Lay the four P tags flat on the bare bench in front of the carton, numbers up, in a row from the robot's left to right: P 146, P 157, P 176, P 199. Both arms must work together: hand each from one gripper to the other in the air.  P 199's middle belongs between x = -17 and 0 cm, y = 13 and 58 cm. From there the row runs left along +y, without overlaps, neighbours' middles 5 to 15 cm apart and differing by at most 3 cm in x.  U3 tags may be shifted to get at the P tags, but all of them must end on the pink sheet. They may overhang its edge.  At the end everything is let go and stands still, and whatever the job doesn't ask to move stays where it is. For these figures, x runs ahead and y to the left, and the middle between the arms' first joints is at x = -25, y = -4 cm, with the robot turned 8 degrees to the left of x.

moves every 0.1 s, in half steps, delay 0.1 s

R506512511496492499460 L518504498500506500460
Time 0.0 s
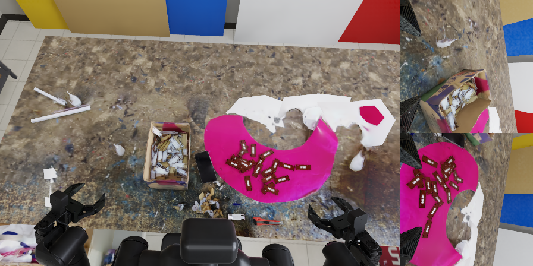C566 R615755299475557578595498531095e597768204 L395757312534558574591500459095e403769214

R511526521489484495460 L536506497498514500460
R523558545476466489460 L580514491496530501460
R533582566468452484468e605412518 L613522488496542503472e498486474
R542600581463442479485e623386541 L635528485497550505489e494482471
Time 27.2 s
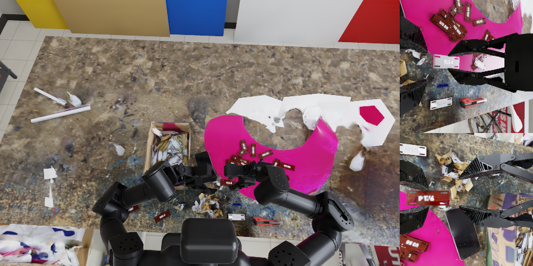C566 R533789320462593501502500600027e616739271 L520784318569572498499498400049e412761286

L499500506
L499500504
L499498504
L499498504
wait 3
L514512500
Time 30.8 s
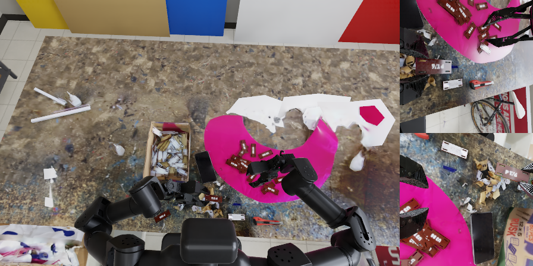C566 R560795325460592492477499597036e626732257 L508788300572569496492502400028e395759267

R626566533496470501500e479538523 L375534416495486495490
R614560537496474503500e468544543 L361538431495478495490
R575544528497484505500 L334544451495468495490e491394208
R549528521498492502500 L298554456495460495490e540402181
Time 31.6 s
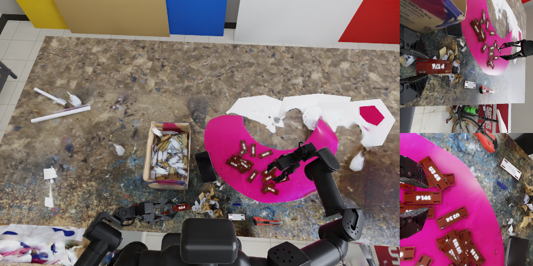C566 R588810333462590480453500588036e621738264 L465796291580556520523503403028e388741201

Re507482505 L326578482492458501490
R506498503 L389564503499472496490
L436556505502486498490
L470548502
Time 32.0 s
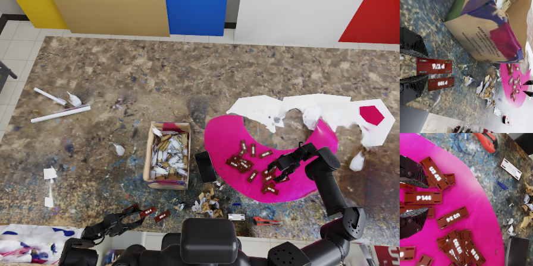C566 R588810333462590480453500588036e621736264 L431811288571558539547500412028e399738186

L494524501
L498508500
hold
hold
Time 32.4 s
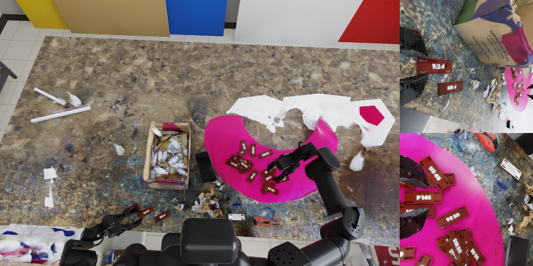C566 R588810333462590480453500588036e621736264 L429816288571558540549500413028e399741187

hold
hold
R491514493495496497500 L500508500
R480526487491494493500 L500516500
R469542482487492494500 L500520500
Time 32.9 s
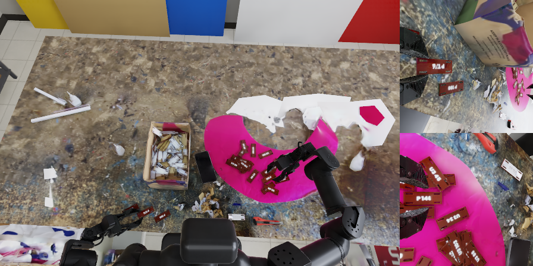C566 R588811332464591478452503588036e620737265 L429817288571558540548500412028e399741187

R465550483485490494500 L500520502
R476540489489494495500 L500512502498500500514
R488524498 L500504500500500500512
R507510505e500488512 L500500500500500500510
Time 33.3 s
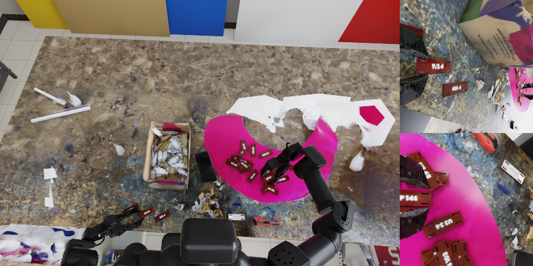C566 R583819330469590469448511585036e616741269 L429820288571558539548500412032e399743188

R513504508e500484514
R526500513
R526500514
R522500513 L498478498
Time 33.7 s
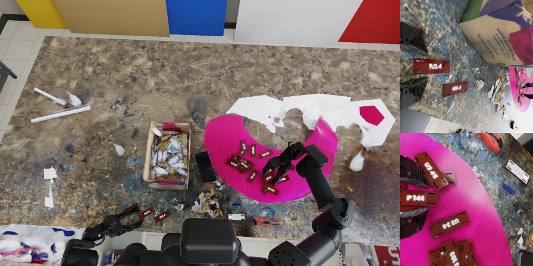C566 R586820331469590469448511585036e616739272 L429820288571558539548500412038e399743188

R518500512 L496458499
R509502507506502503500 L493448495
R500504502511504507500 L493450493
R499504494513506506500e530482470 L495470493
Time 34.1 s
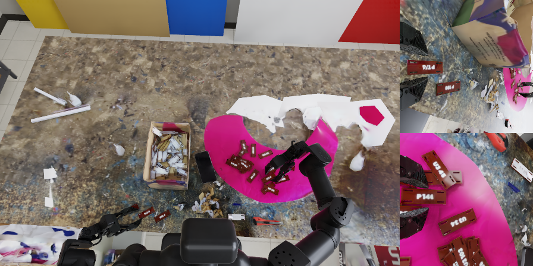C566 R589820334467590472449508586036e615739273 L429812288571558539548500412038e399739186

R497504492513508506500e530480468 L497490494
R505504491506504501478 L499500496
R505504491500500500478
R499504494498498500483
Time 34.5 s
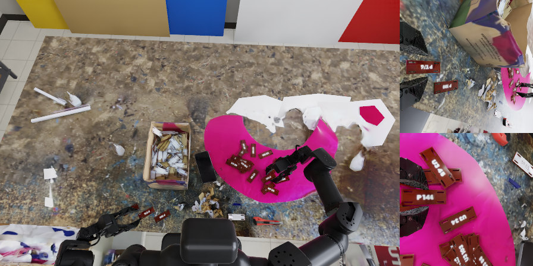C566 R589820334463591481453499588029e620736268 L428809288571558539548500412038e399737185

R499504496498500500488
R499504496498500500488
R497504496498500500488
R495496495
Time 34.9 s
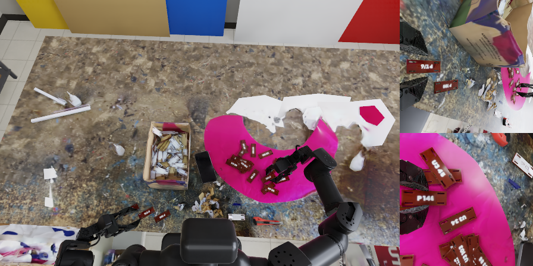C566 R589820334462591480453499588027e620736268 L428809288571558539548500412038e399737185

R493488493
R484476490
R480468489
R485466492
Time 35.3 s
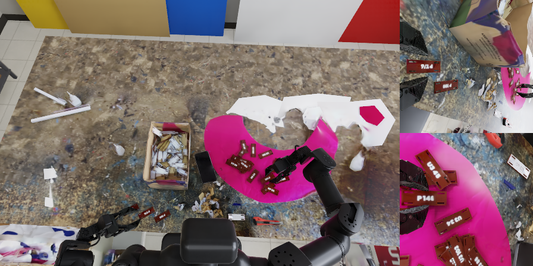C566 R586818332463590479453501588027e621735266 L428809287571558539548500412038e399737185

R494468497
R498478502
R499488504
R499494504
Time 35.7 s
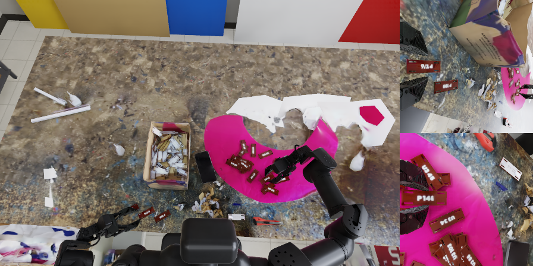C566 R585814331463590479452501588027e623733264 L428809287571558539548500412038e399737185

R499496504
R501496504
R500496502
hold
hold
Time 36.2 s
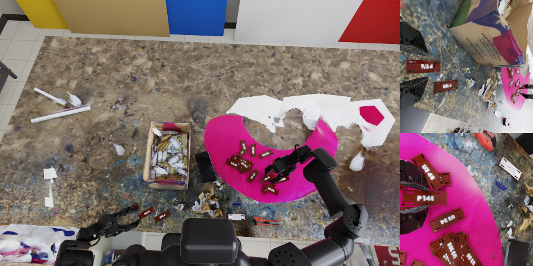C566 R585813331463590479453500588027e623733264 L428809287571558539548500412038e399737185

hold
R494492499 L518496499500504500511
R488486498500502500490 L536490497500508500511
R473470494500508502490 L580480495499520504509
R460458491498512502490 L614472494497530506500
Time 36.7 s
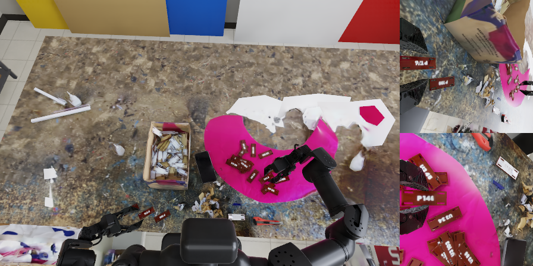C566 R584812331462590479453501588027e623732264 L431808287572558537546500411046e399737185

R440450486498516502490 L640460492499536506500
R423446483501520504490 L646458492499538506500e457514552
R412450478501520504490 L652456491501538506500e447528582
R410454476500522502490 L653452495503540506500
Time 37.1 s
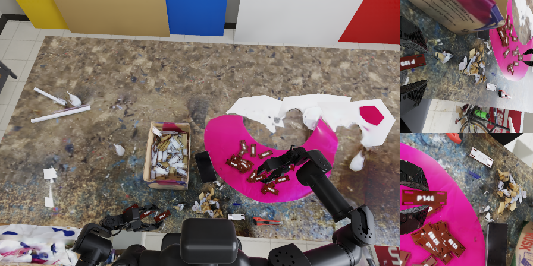C566 R570801328457589485467501595027e627728259 L460802285575564517523498403049e390737196

R404460475500522502490 L652454503503538506500
R402462475501522504490 L649452513503536506500
R400466476501524504490e491520511 L637454541505530509500
R400466478502522502490e483530525 L637456570508524511500e579614774
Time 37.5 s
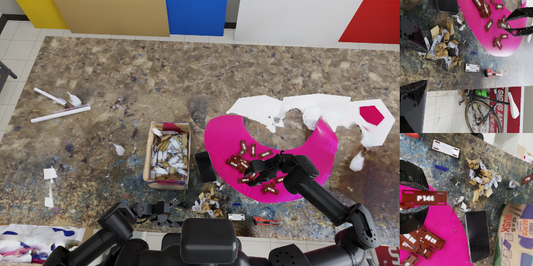C566 R551793324454588493486501599027e627726259 L487794285576565500502497400049e380745227

R408474475501518504490 L642454607508518515500e631616789
R422478479501514504490 L655448638508514515500e668592808
R448486487500510502490 L653444658508510517500e680550804
R464490491502504502490 L649442671509508519500e684506787
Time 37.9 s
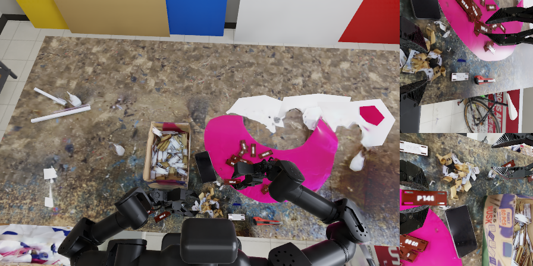C566 R536789320452588499500501600027e624731264 L502791298575567498500496400049e391759254

R484494498 L624446648511506519500e654476733
R494498499 L593454614510504515500e614458666
L547470560507502509500
L509492521
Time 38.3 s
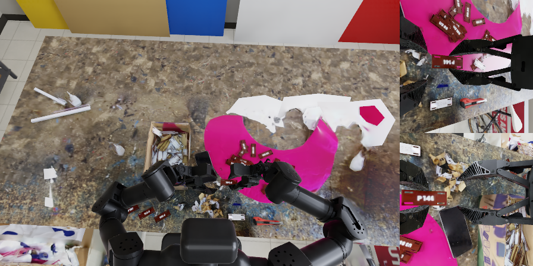C566 R533787320452588501501500600027e622732265 L520784319569572498498499400049e412760286

L499500504
hold
hold
L517510504
L531520504
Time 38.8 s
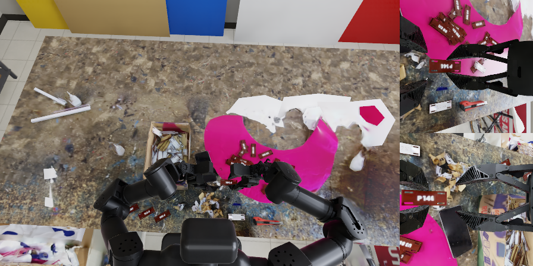C566 R533788320452587501501500600027e622732265 L521784321568573499499499400049e414759289

L540524498
L540524498
L524514499502502500464
L508504499502502500464
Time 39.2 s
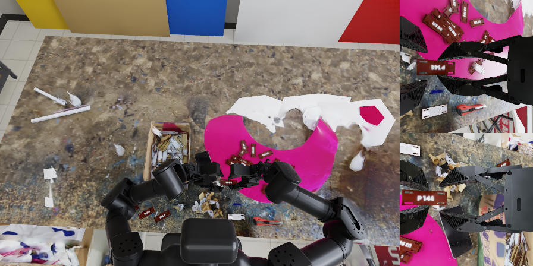C566 R533788320452587501501500600027e622732265 L528788321568573499498500400046e419761290

L500500502500500500472
L498500502500500500487
L498500502500500500487
L498500502500500500487
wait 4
R500500500498500500518
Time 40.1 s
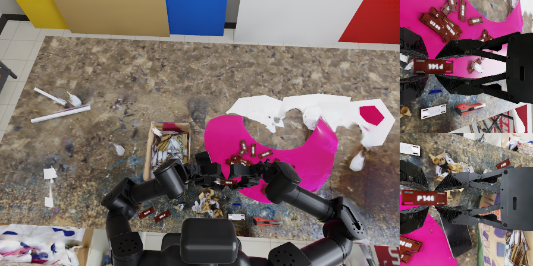C566 R533788320452587501502500600027e622732265 L529788320568573498498500400028e420761290

R500500500498500500518
R500500500500500500515
R500500500500500500506
hold
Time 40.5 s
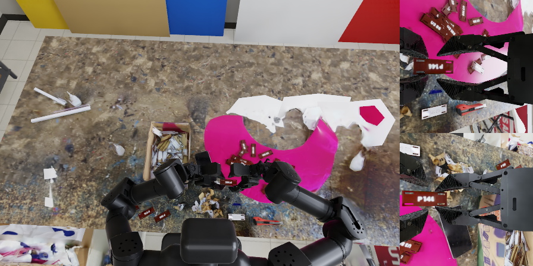C566 R533788320451587501501500600042e622732266 L528788321568573498498500400028e419761290

hold
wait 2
R514496500 L483500496
R526492500 L467500495
R564488511500502500540 L440504458500502498490
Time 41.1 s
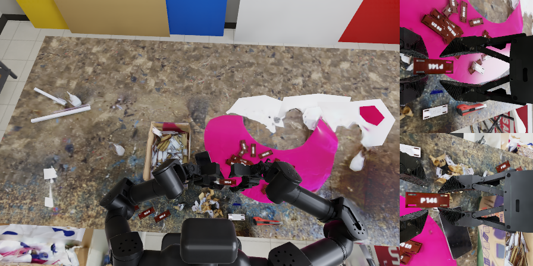C566 R534787319451587500501500600043e623731264 L526788321568573499498501400028e417761288

R592486519500502500540 L422506422499506496490
R610490533502506498540 L414512389497508494490
R608492537500504498525 L416514376497508494490
R579496529500504498513 L402518380497504496490
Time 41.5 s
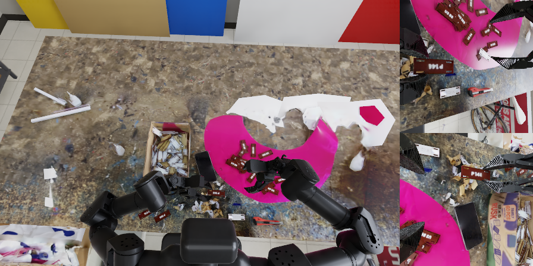C566 R547784322451587500500500600082e628725256 L514788308570571497494501400028e402761276

R551500521500504498505 L390520394497500496490
R521500507 L368526426496492501490
R511500505 L351532442494486503490e431374281
L325534464496480503490e485414250
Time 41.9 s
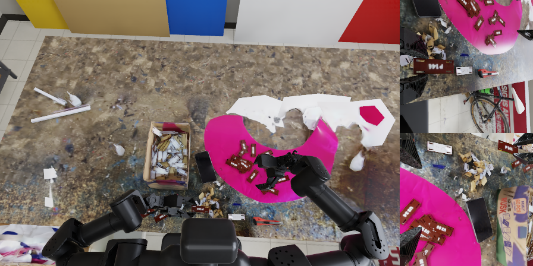C566 R559784327451587500502501600095e630722253 L494790291573568498495502400028e380747244

L294540470495476505490e525432230
L255552482493468511490e550436235
L225564486492462517490e564436265
L226566488491460519490e566446321
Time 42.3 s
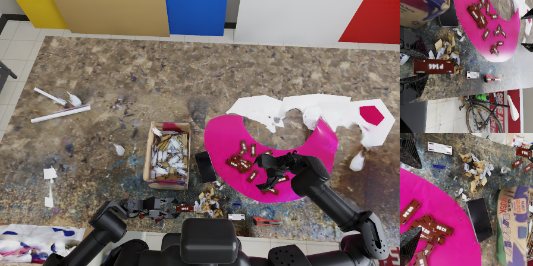C566 R559784327451587500502501600095e630722253 L478790291577564504503503400028e380743219

L283550494490464514490
L342528510497472505490
L349524515498472502490
L349526515498472502490
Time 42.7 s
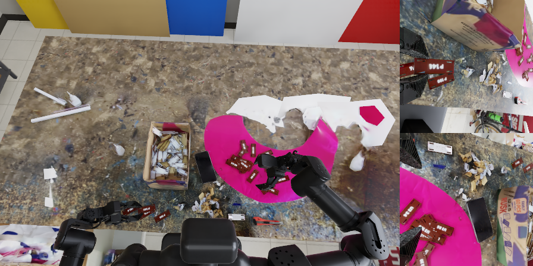C566 R559784327451587500502501600095e630722253 L429801291568571519528500404028e389737195

L349524517500474502490
L357538516500476502490e501532520
L361552517498478502490e495538533
L407562515500484500490
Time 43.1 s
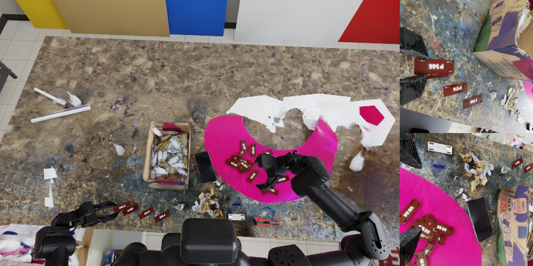C566 R559784327451587500502501600095e630722253 L399808294562572530544500410028e390740196

L447566511500492500490
L478554505
L490534503
L498514502
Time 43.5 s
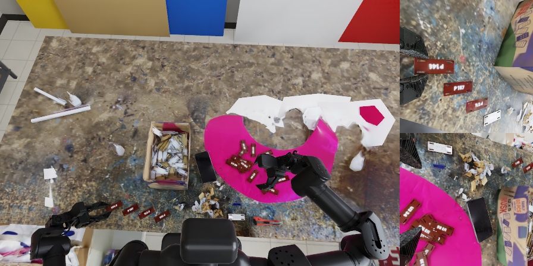C566 R559784327451587500502501600095e630722253 L389819296560572533549500413028e389745202

L500504502
hold
hold
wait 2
L500502500500500500514
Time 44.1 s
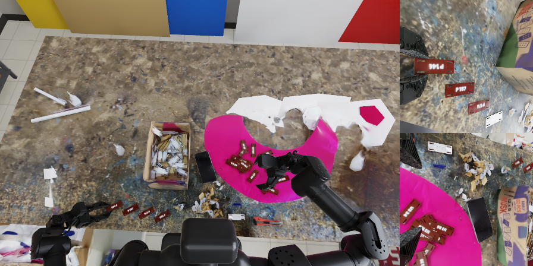C566 R559784327451587500502500600095e630722253 L389820296560572533548500413028e389746203

L500502500500500500512
L500500500500500500510
hold
hold
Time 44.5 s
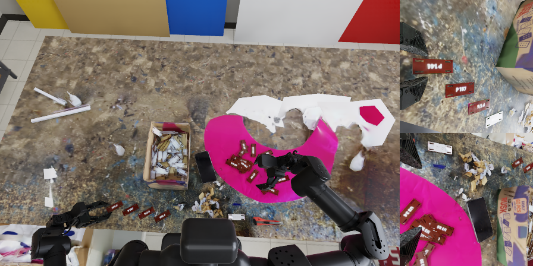C566 R559784327451587500502500600095e630722253 L389820296560572533549500413038e389746203

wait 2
L500486500
L500470500
L494440499502512498540
L488416500502524498540
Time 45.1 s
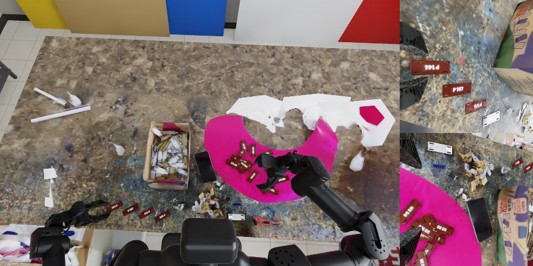C566 R559784327451587500502500600095e630722253 L389816296561572532547500412042e388745204

L475420506503538495540
L469434506503550494530
L471460510501540496518
L479476511502524498510e464462562
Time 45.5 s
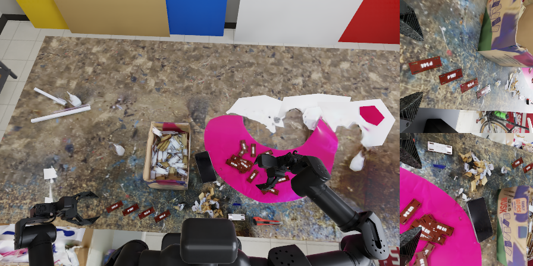C566 R559784327451587500502500600095e630722253 L385801296571569514520500402088e380740214

L492492503500510498500e480468529
L493504495
L499506494
L499502496
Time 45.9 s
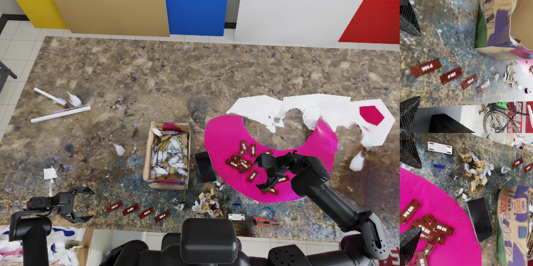C566 R559784327451587500502500600095e630722253 L383799297573568509512500401095e376736221

hold
hold
hold
hold
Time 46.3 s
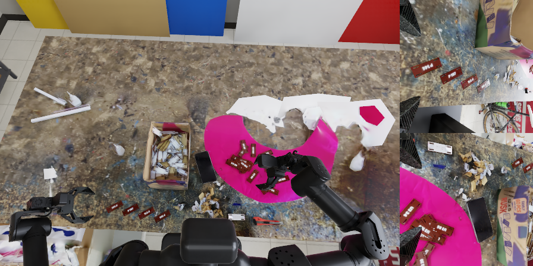C566 R559784327451587500502500600095e630722253 L383799297573568509513500401095e376736221

hold
hold
hold
hold
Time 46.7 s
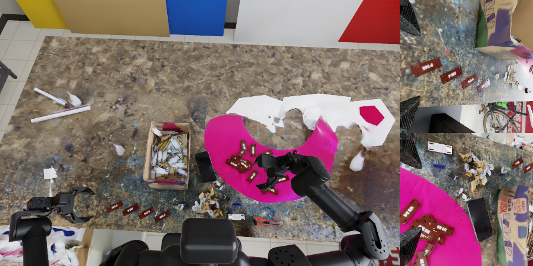C566 R559784327451587500502500600095e630722253 L383799297573568509513500401095e376736221

hold
hold
hold
hold
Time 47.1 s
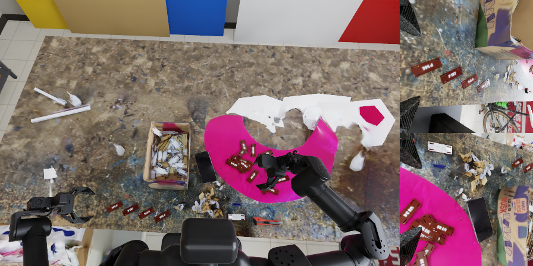C566 R559784327451587500502500600095e630722253 L383799297572568509513500401095e376736221

done
